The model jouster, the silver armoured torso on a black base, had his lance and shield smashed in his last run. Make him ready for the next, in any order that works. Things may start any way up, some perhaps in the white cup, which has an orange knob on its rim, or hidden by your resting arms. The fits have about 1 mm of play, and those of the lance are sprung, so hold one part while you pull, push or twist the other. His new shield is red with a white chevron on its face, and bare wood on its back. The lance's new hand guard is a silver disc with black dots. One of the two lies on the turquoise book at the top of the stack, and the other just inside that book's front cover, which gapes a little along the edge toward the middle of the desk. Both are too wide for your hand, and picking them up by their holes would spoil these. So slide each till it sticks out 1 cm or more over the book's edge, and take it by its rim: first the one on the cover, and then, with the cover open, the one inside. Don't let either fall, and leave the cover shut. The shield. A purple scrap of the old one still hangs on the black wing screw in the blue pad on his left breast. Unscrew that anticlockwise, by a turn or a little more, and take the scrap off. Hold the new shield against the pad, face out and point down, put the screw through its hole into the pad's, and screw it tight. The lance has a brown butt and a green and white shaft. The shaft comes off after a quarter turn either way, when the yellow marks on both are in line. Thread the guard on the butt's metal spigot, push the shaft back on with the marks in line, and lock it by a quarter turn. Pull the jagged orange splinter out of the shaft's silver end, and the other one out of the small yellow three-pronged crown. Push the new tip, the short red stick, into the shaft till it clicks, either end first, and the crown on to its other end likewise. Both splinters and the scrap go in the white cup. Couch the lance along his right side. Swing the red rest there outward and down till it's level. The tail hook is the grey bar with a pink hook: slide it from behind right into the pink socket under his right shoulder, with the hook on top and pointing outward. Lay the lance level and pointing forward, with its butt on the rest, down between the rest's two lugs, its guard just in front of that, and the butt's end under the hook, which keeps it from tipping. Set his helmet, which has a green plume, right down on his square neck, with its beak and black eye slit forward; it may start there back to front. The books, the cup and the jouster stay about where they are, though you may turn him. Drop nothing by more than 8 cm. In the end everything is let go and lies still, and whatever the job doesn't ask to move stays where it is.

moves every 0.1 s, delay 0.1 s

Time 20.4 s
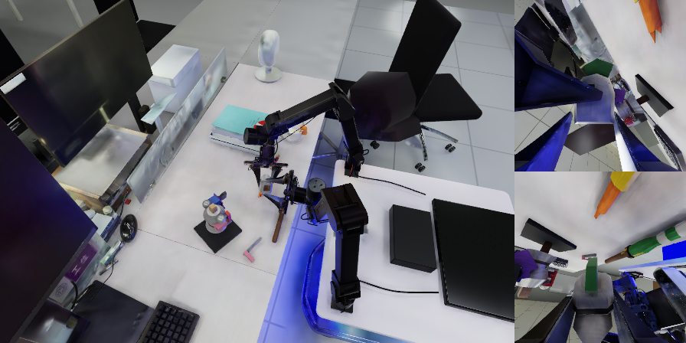C551 R506730413492566425597522509044 L505724410406507533487584447058

R500498499 L519496491503498501500
L525498485504498499500
L524499480505498497500
R494493496501496508490 L508506469511499491500
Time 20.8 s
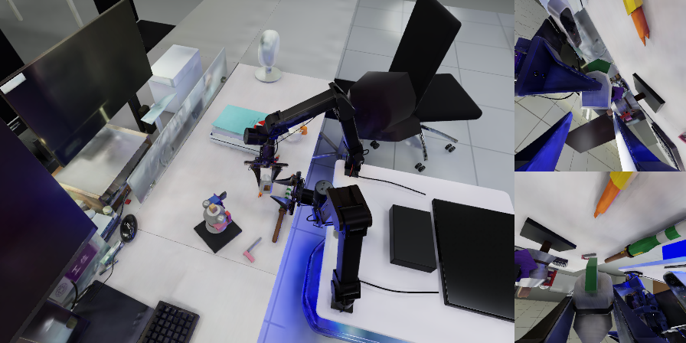C551 R506730413492565425597522509044 L511723408406506534487584448058

R489488493503492516490 L494514460516499485500
R483481488504488526490 L485519456520498479500
R479478486505485532490 L485521458522498476500
R477476485507484535490 L486522460522497474500
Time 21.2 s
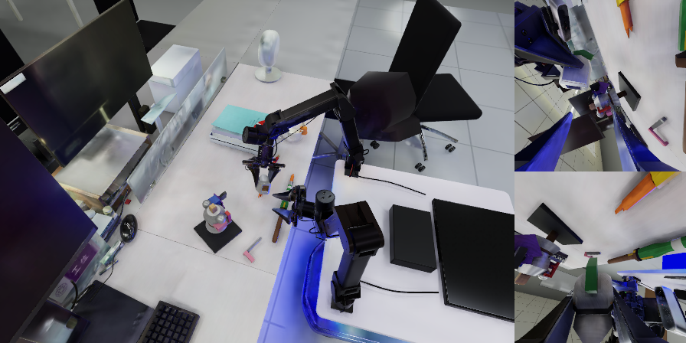C551 R503727411489566426592535517044 L512726395408516536501593463058

R476475485507484536490 L488522463522496473500
R476477485508484536490 L489520466521493472482
R475477485508484536490 L490520468521492472482
R473478485509485536490 L491520469520490473480
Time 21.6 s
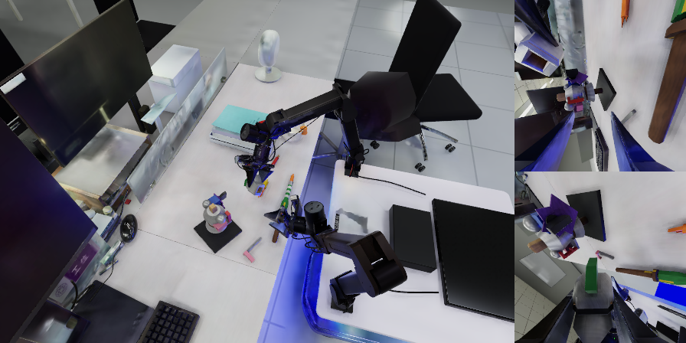C551 R494719405475565428561569540044 L506732380416537539538592493047

R473480485510485536490 L491518470520489473489
R472482485511486536490 L492516472520488474494
R472481484511486537490 L492514475521488475500
R471481484511487537490 L492513477521487476500
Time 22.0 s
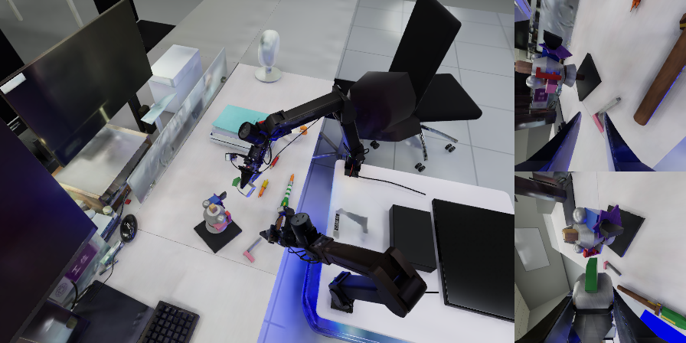C551 R486713399463560429520579557044 L502738368426555540565572522032

R471480484511488538490 L492512477521486476500
R471480484512489538490 L492511478521486476500
R470479484512490538490 L493510479521485477500
R470479483513491539490 L493510481520486479500
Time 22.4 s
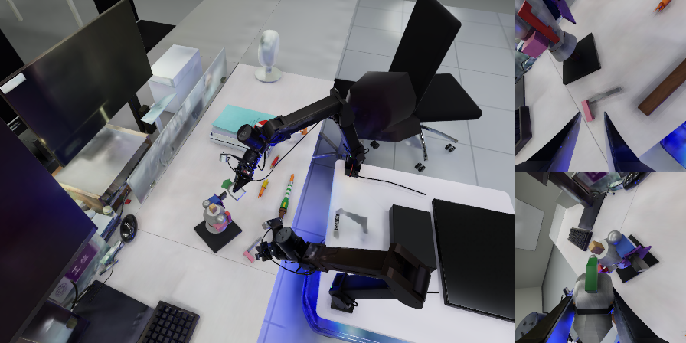C551 R477709393451552430478570568044 L499743358437565543576540551032

R470479484513492539490 L494509481519486480500
R471480484513493539490 L494507485516488484500
R471479483513494539490 L495506489513491487500
R471480484513495538490 L497504493509494491500
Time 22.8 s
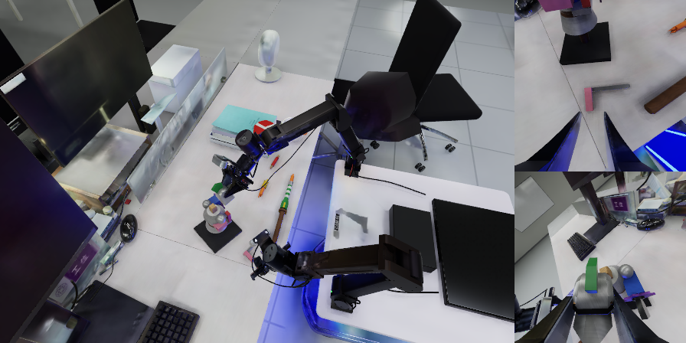C551 R467705387440541431445542572044 L497746351446569548572509569032

R472480484512496537490 L497502495506496494500
R478487489509498530490 L498501497503498497500
R484493493506499523490 L498501498
R490496497502500514490 L498501499
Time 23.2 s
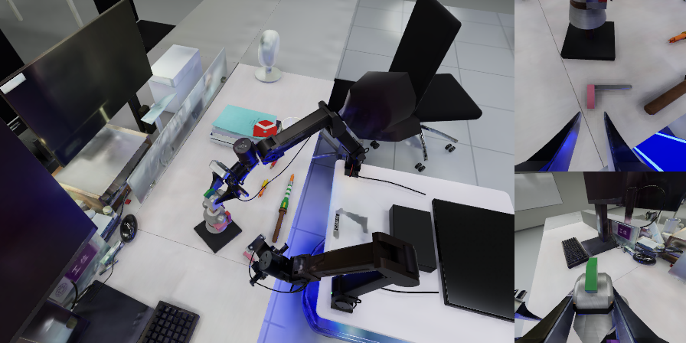C551 R459703382433528431430509571044 L496747350449569550569498573032

R494498499500501508490 L498500499
R496496500499502505490 L498500499
R496492500499502505490 L498500499
R496491500499502504490 L498500499
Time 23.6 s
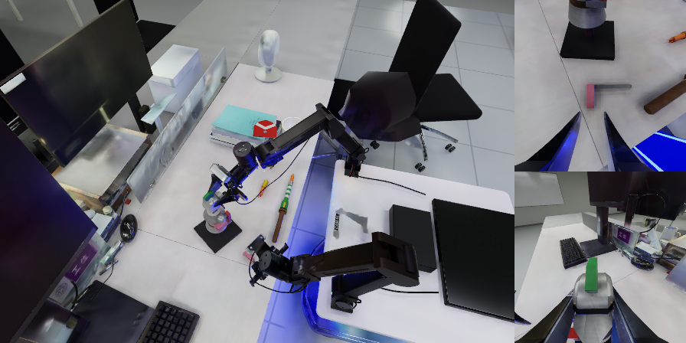C551 R458705381432525431429504571044 L496747350449570551569498573032

R496491501499501504490 L498500499
R496491501499501504490 L498500499
R496491501499501504490 L497500499
R496491501499502504490 L498500499
R496491501499502504490
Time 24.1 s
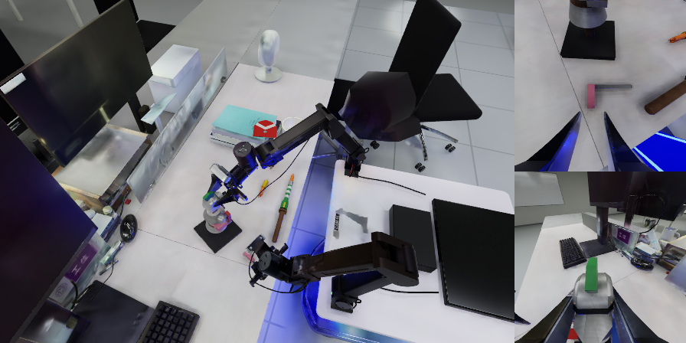C551 R458705381432525431429503571044 L496747350449570550569498573032

R496491501499502504490
R496491501499501504490
R496491501499501504490
R496491501499502504490
R496491501499502503490
R496491501499502503490
R497491500499501503490
R496491501499501504490
R496491501498502504490
R496491501498502504490
R496491501499502504490
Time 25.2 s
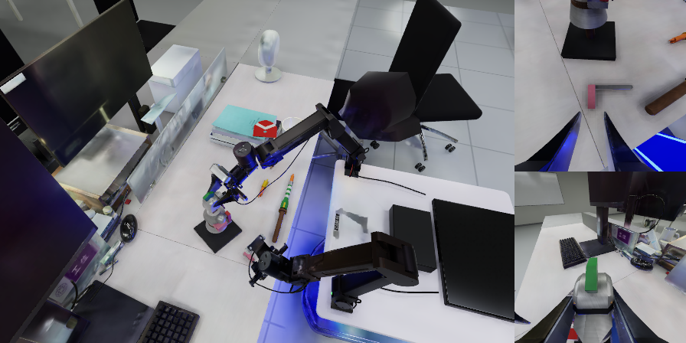C551 R458705381432525431429503571044 L496747350449569550569498573032

R497491500499501503490
R497491501499501503490
R497492501499501503490
R496491501499502503490
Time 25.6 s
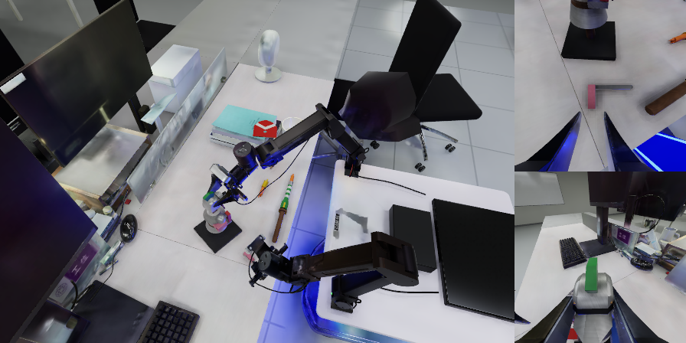C551 R458705381432525431429503571044 L496747350448569550568498573032

R496491501499502503490
R496491501499502503490
R496491501500501501490 L495506504
R496492501502502499490 L490512509500499501500
R498495501502501498490 L488514510
R498498501502501498490 L488512509
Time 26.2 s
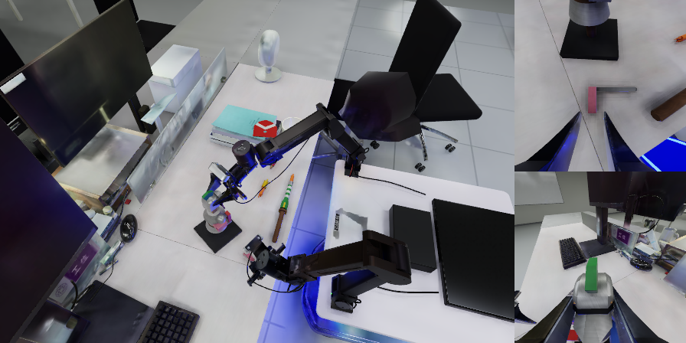C551 R458704381432527432430503571044 L493750351448569550568499573032

R497501500 L490512508
R496501501 L490511509
R497500500 L491508508
R497498499 L493505505
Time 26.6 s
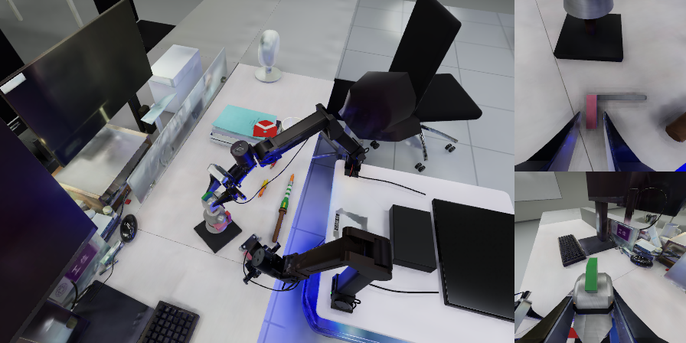C551 R458705381433530432430504571044 L490755354448569549568499574032

R499498499 L497502503
R501498499 L499501502
R500498500 L500500501500500500468
R500497502 L500501501499501500468
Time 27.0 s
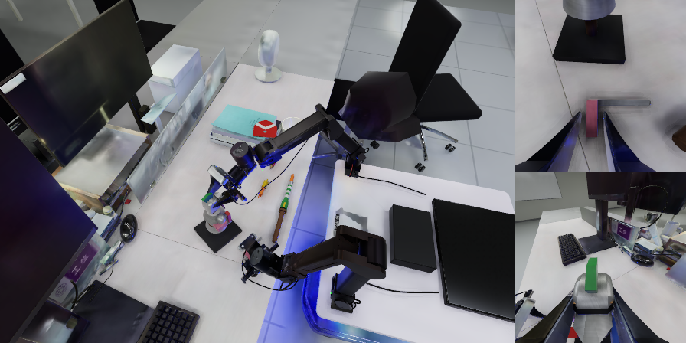C551 R458707381433530432430504571044 L489755355447569549567499574032

R498496502499501503490 L500501501499501500481
R497493501499501503490 L501501501500500500487
R497495501499501503490 L501501501500500499487
R497499501499501503490 L501501501500500499487
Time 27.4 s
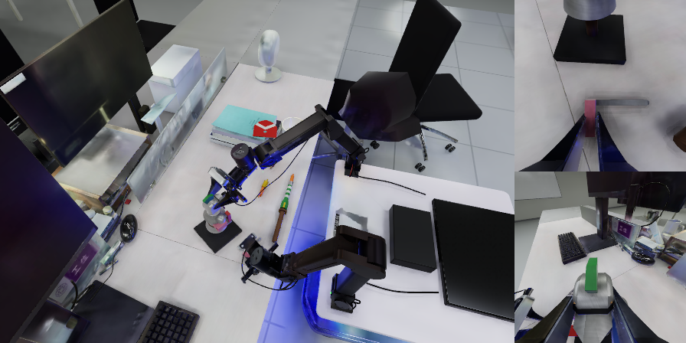C551 R458709381433531432430504571044 L489755355447569549567500574013

R497498501499501503490
R497500501499501503490
R497501501499501503490
R497502501
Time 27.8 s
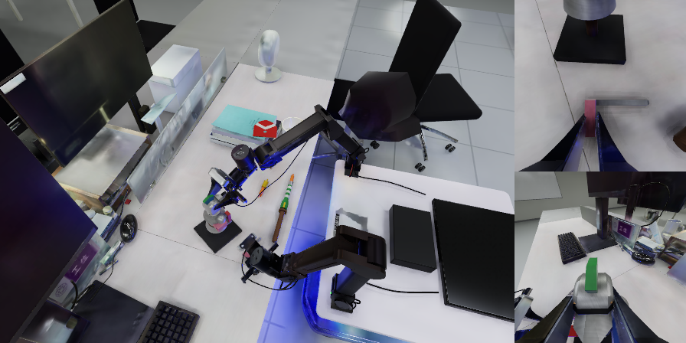C551 R458710381433530432430504571044 L489755355447569549567500574013

R496501501 L501499501
R496500501 L501498500
R497498501 L501498500
R497497501
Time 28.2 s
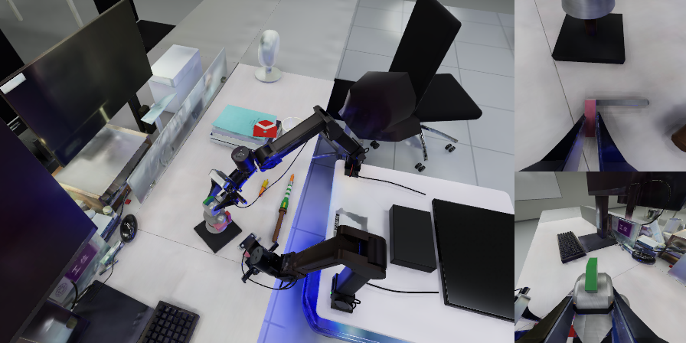C551 R458712381433530432430504571044 L489755355447570549567499574013

R497497501
R497497501
R497497501
R497497501
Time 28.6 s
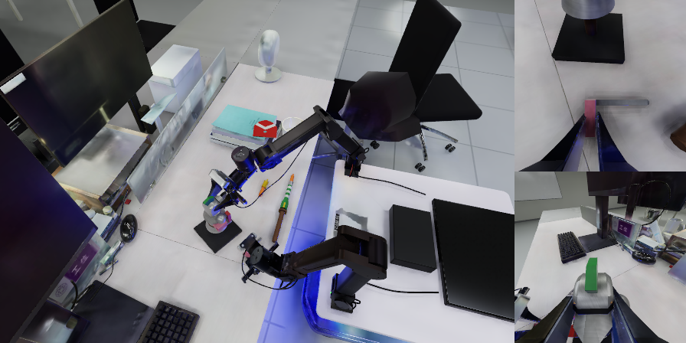C551 R458712381433530432430504571044 L489755355447570549567499574013

R497497501
R497497501
R497497501500501502514 L500489500
R497497501500501502514 L500478500
R497497501500501502512 L496471496
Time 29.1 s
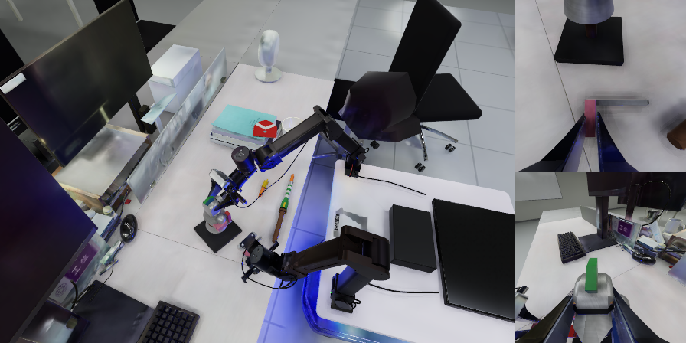C551 R458711381433529432430503571049 L489752355447569549567500574013

L495472491
R508500509 L483480478498501497490
R516497516 L473487468496502496490
R521490521495502497500 L465491464495503495490
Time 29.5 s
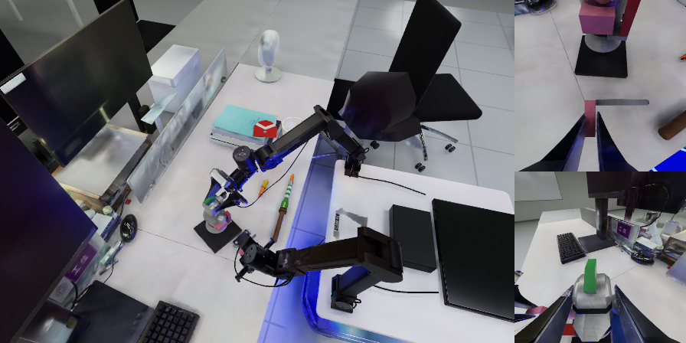C551 R459712382432529432430503571056 L482742349446570547566500575013

R520481524489503496500 L463491467495504495490
R515484524479505491500 L460488476495505494490
R512489523472506486500 L457486482495505493490
R511500523468506483485 L459485497495505492490
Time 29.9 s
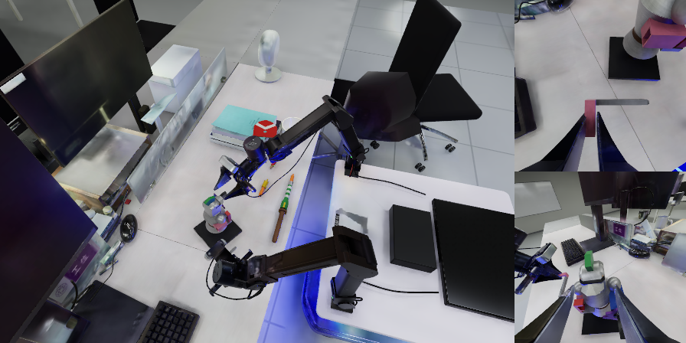C551 R466707391430523432435519573056 L465736337451576543568502573013

R511506523467505483485 L463486508495504491490
R510515522466504483479 L473489519495503492490
R510521522466503483487 L483492526496502493490
R509526520470502485493 L491496524497501494490
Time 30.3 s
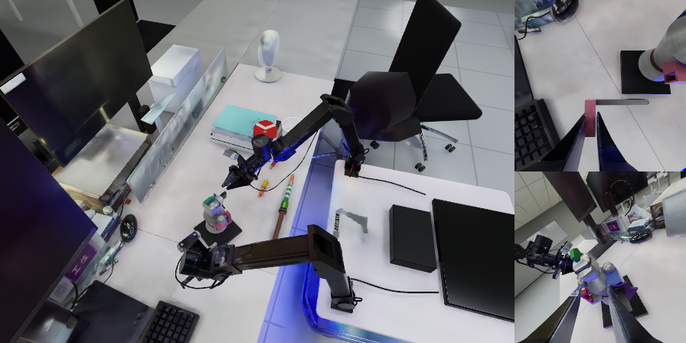C551 R469713400428511431449559562034 L450730341459582540572502570013

R508533518474501486500 L494497519498500495490
R506528513480500490500 L497499512499500496490
R505522509484500492500 L498500508499500497490
R504514505489499495500 L499501504
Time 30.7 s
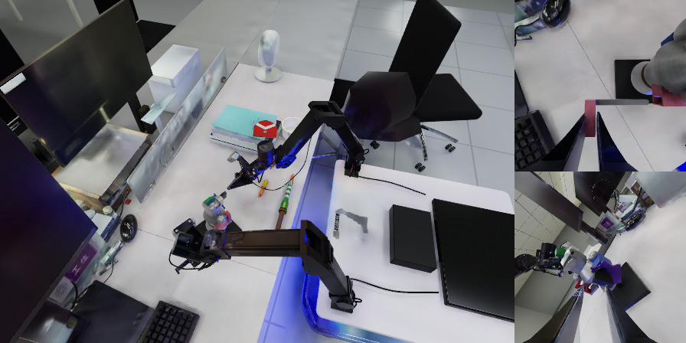C551 R472724407427502431462582543031 L447728349463584539573500569013

R504511504492499496500
R503507502496499498500
R502504501
R502502500
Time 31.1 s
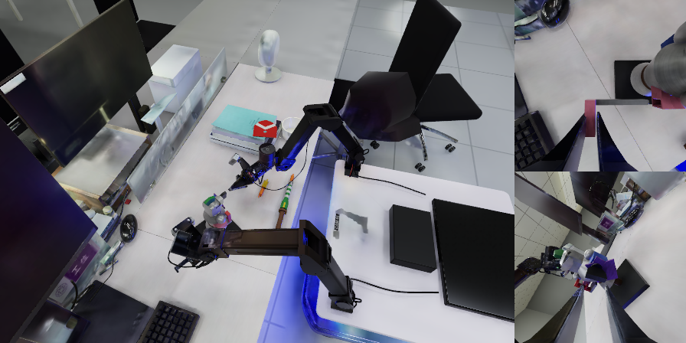C551 R472727408428498431465587535031 L447728349464585539573500569013

R501503500
R501503500
R501503500
R501504500
R501503500
R501503500
R501503500
R501503500
R501503500
R501503500
R501503500
R501502500
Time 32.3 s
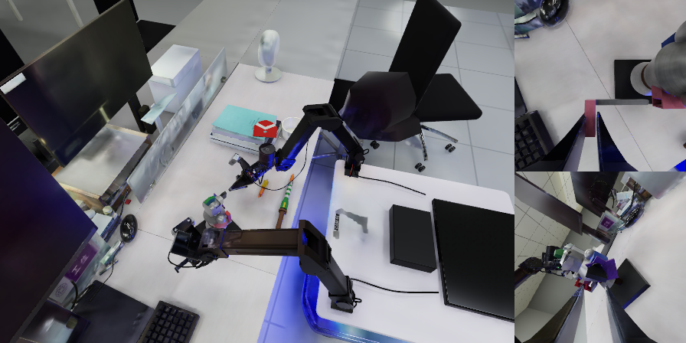C551 R473727408428498431465587535031 L447728349464585539573499569013

hold
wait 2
L503501502502499500490
L505502503505499500490
L505501503505499500490
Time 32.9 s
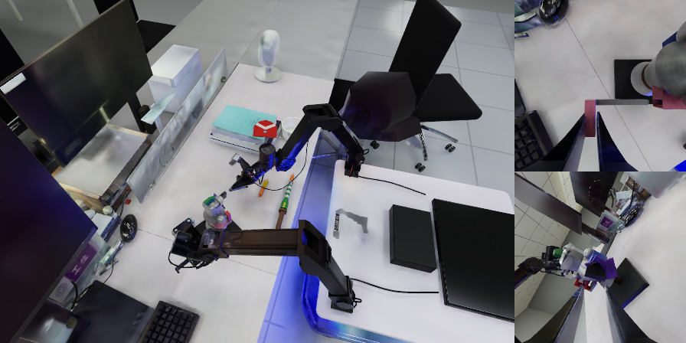C551 R473728408428499431465587535031 L447730349465585539572498569013

L502496504504500501490
L500495502
L502496502
L504496504
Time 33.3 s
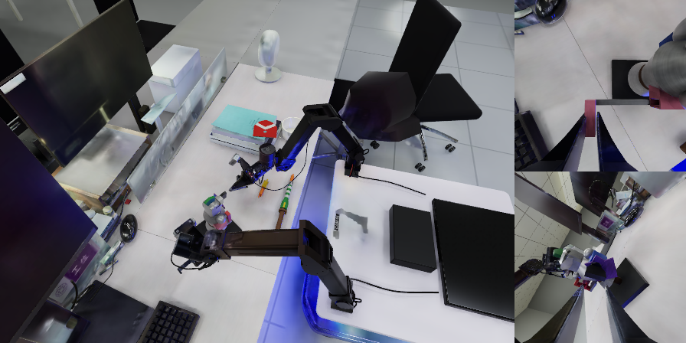C551 R473728408428499431465587535031 L448730350465584541572496570013

L504496505
L503497505
L502497505
L502497505
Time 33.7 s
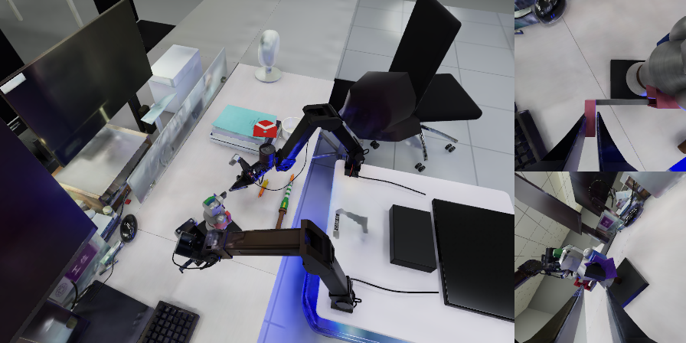C551 R473728408428499431465587535031 L449730350465584541571496570013

L502495503
L502495502
L503496501
L504498500
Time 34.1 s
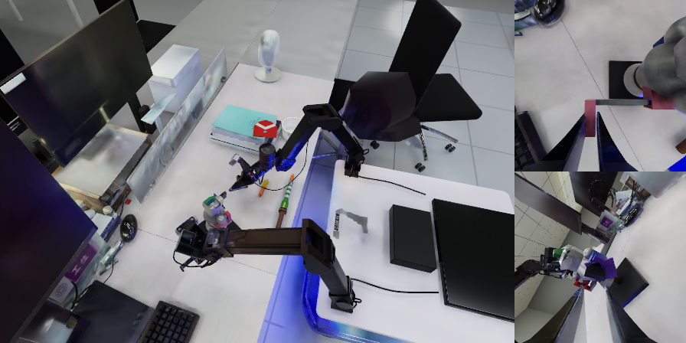C551 R473728408428499431465587535031 L450729351465584541571496570013

L503499500
L502500501
L502499503
L502499503
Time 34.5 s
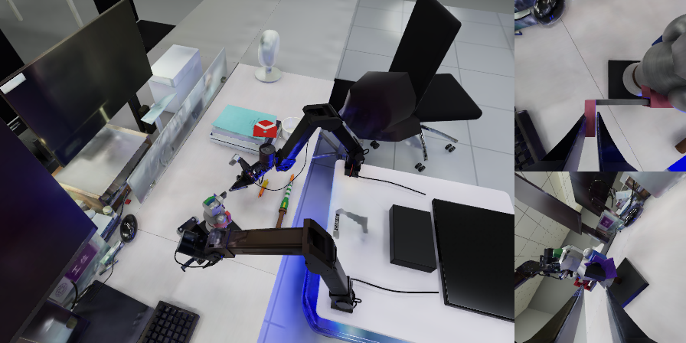C551 R473728408428499431465587535031 L450729351464584541571496570013

L504499505
L506499506
L506499505
L508500507
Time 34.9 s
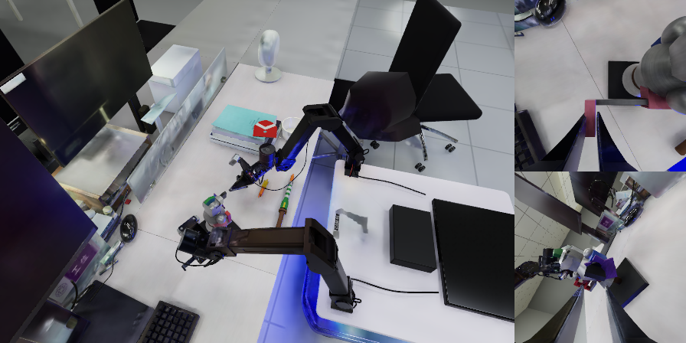C551 R473728408428499431465587535031 L451729352463584541571497571013

L509501509
L509501510
L510501511501502498490
L500500500500500500490
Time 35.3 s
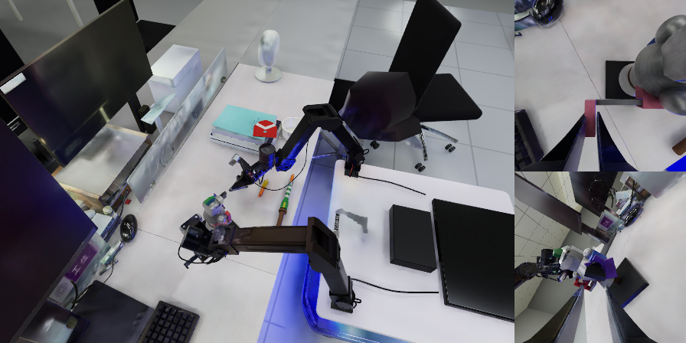C551 R473728408428499431465587535031 L452729353463584540571497571013

L500500500
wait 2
L499500500501501500490
hold
L502500503
L504500506
L504500505
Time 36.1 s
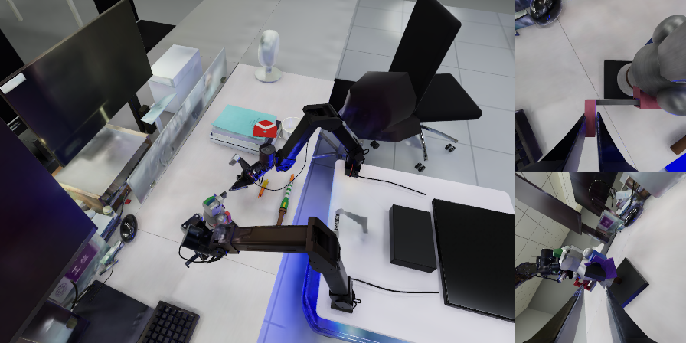C551 R473728408428499431465587535031 L453729354464584541571497570013

L505500506
L507500507
L506500506
L506500506
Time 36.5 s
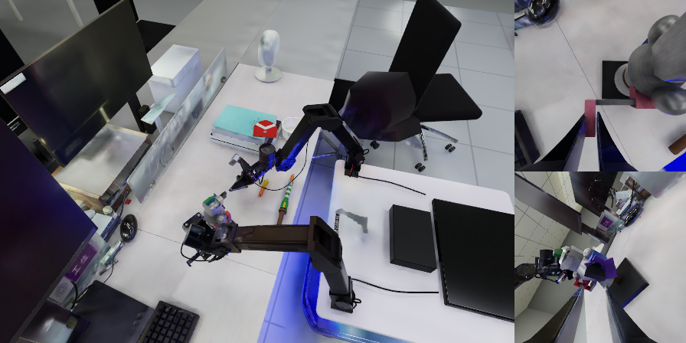C551 R473728408428499431465587535031 L454729355464584541571496570013

L506500506
L505500505
L504500504
L504501504
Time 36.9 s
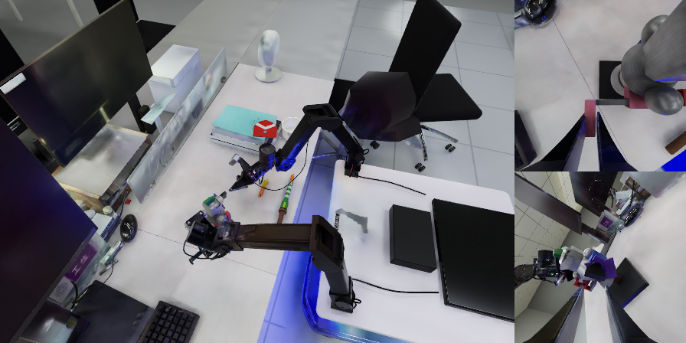C551 R473728408428499431465587535031 L455729356464584541571496570013

L504501504
L503500504
L503501503
L503501503
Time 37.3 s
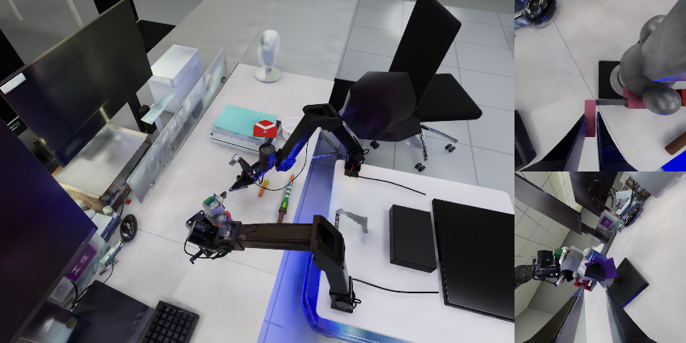C551 R473728408428499431465587535031 L456729357463583541571497570013

L503501503
L503501503
L502501503
L503501503
L503501503
L502501503
L502501503
L503501503
L503501503
L502501503
L503501503
L503501503
L502501503
L502501503
L503501503
L503501503
L502501503
L502501503
L503501503
L503501503
L503501503
L504501504
L505501505
L505501505
L505501505
L505501505
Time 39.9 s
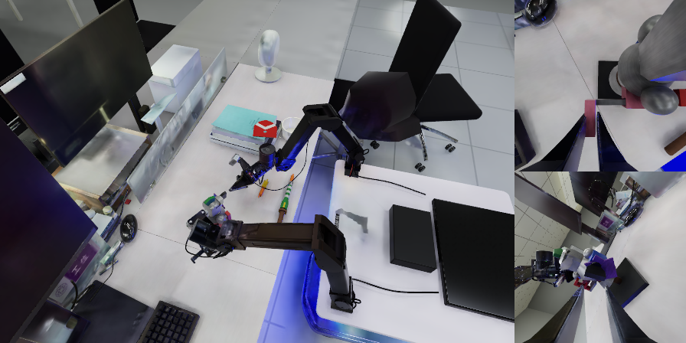C551 R473728408428499431465587535031 L456729357463583541571497571013

L504501505502502498490
L503501504502502498490
L502501503502502498490
L501501502502502498490
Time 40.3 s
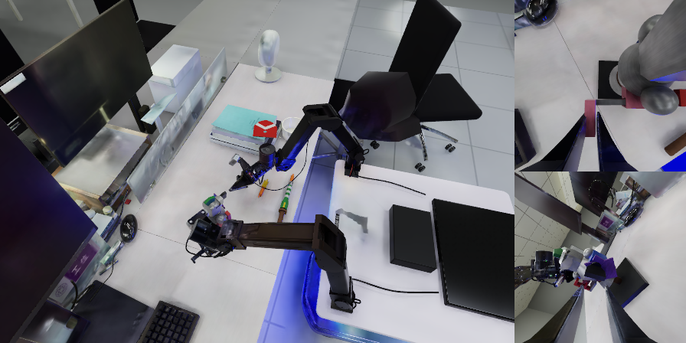C551 R473728408428499431465587535031 L457729357462584540570498571013

L500501502502502499490
L501501502
hold
hold
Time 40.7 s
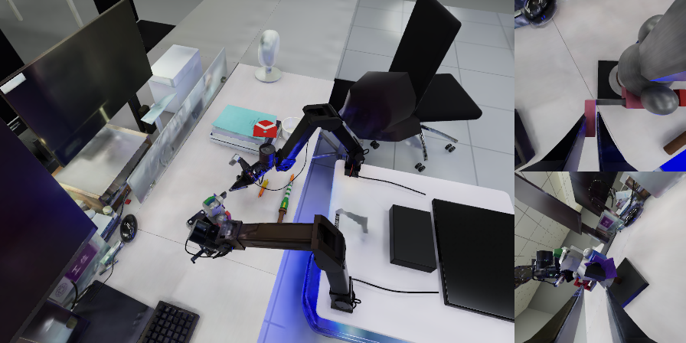C551 R473728408428499431465587535031 L456729357463584541571497571013

hold
hold
hold
hold
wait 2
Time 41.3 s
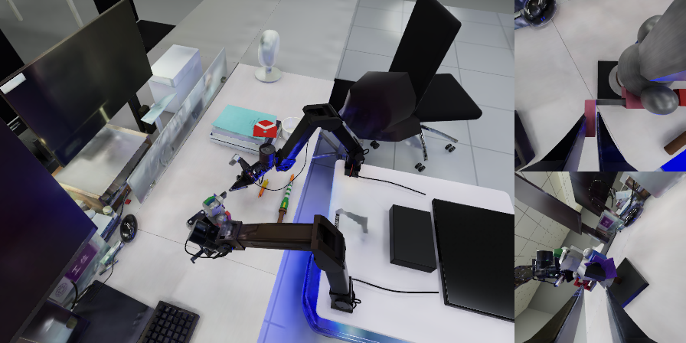C551 R473728408428499431465587535031 L456729357463583541571497570013

R500499502490500491500 L501500501501501499514
R500498503480500482500 L501500501501501499512
R500498502473499476500 L501500501500500499509
R499498501471499474500 L498499497
R499497500471499474500 L501492493
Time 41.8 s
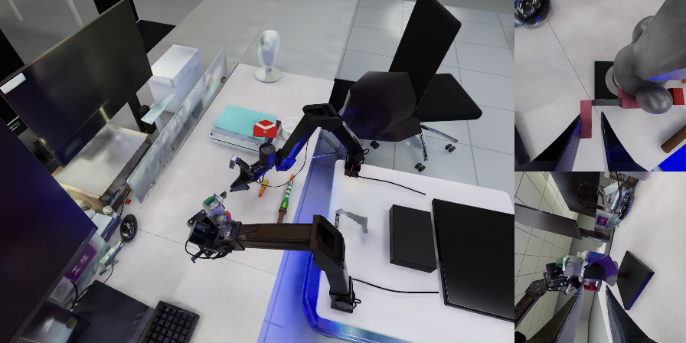C551 R473729408427499431486598513031 L457729358465583544572494569024

R499498499471499474500 L505484490
R498498499471500474500 L507479488
R498499499471500474500 L507477488
R497499500472500474500 L505483490
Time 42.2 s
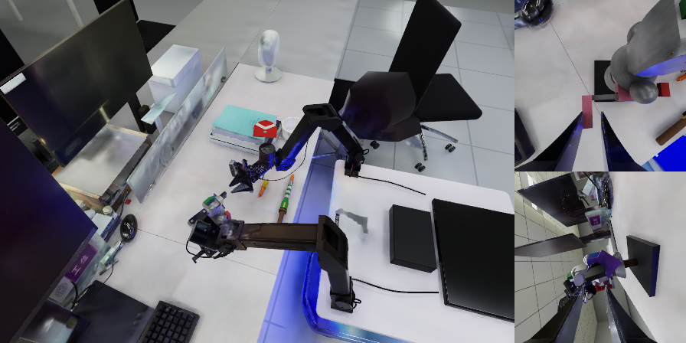C551 R473728408427499432519596478031 L459725357466583544572494569024

R497499500472500474500 L502488491
R497500500471500474500 L499492493
R498501500471500473500 L498494494498499502500
R498501500471500473500 L498495495498499502500
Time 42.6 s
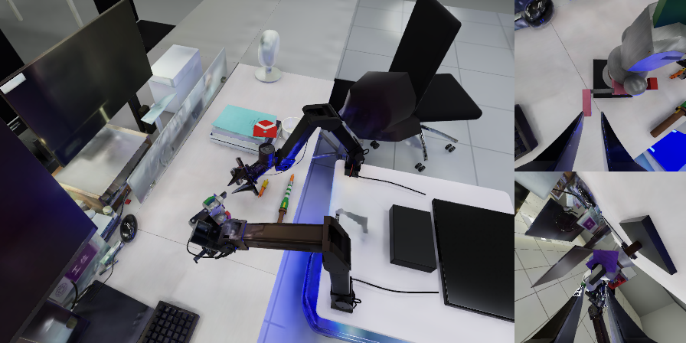C551 R473728408426499432547572448031 L461722355467583544573493568024

R497500500471500473500 L498495495498499502500
R497500500471500473500 L497495495498498502500
R497500499471500473500 L497495495498498502500
R491501493481500483500 L497495495498498502500
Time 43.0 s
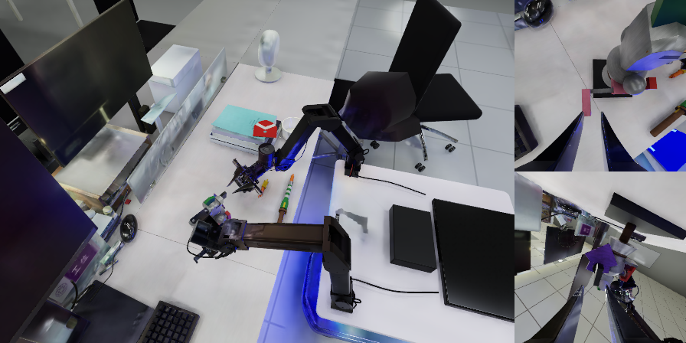C551 R473727407426499433564532430031 L461722355467583544573493568024

R484500486491500492500 L497495495498498502500
R483501484498500497500 L497495495498498502500
R484502486 L497495495498498502500
R488503491 L497497495498498502500
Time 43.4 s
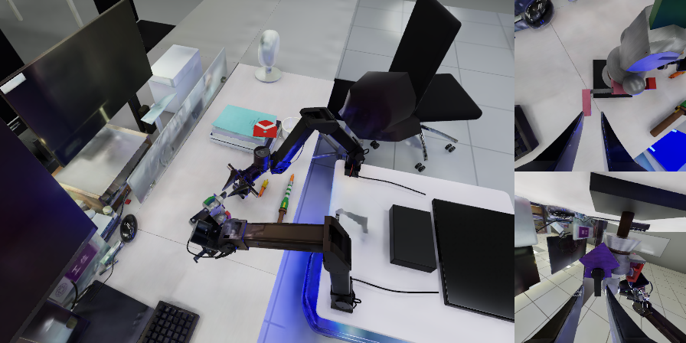C551 R469726403426499432567517427031 L461721355467583544573493568024

R491503493 L498499496
R495502496 L499500497
R497502498 L499500498
R498502500500501500469 L499501498
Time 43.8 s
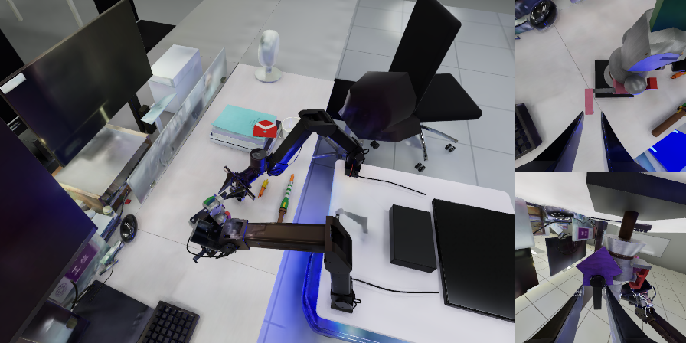C551 R465727400426499432567516427031 L461720355465583543572495569024

R498502500500501500469 L499501498
R499501500500501500483 L499501498
R498501502500502500491 L499501498
R497501502500502500491 L499501498
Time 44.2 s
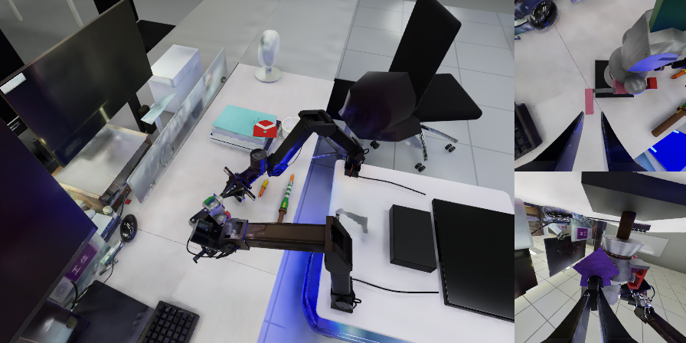C551 R466727399427500432567516428010 L460720354465583543572495569024

R497501502500502500491 L499501498
R497501502
R497501502
R497501502
R497501503
R497501503
R498501502
R498501502
R498501502
R498501502
R498501502
R498501502
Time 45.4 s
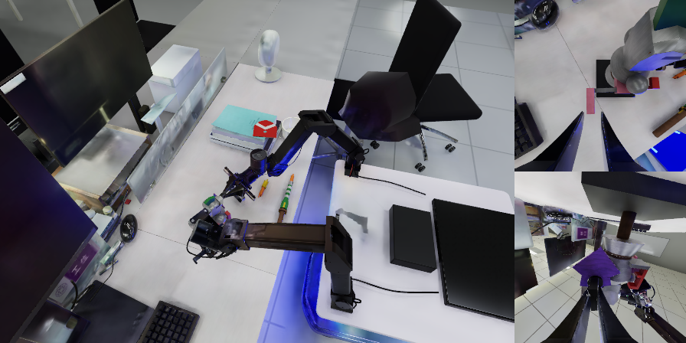C551 R466727399427499432567516428010 L460721354464583542572496569024

R498501501
hold
hold
R499501501514501513491
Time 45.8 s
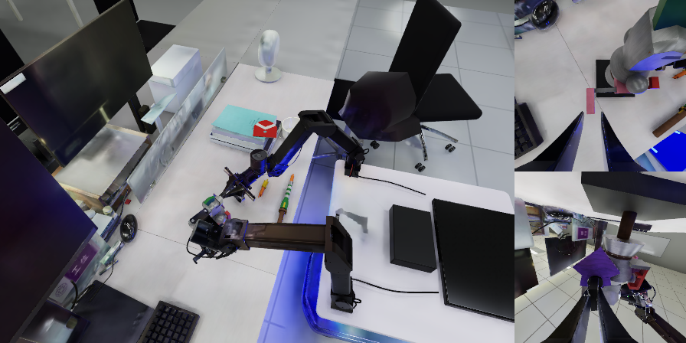C551 R466727399426499432567516427010 L460721354464583542572496569024

R499501501529501527491
R500501501539501536491
R501501501541501538491
R501501501542501539491
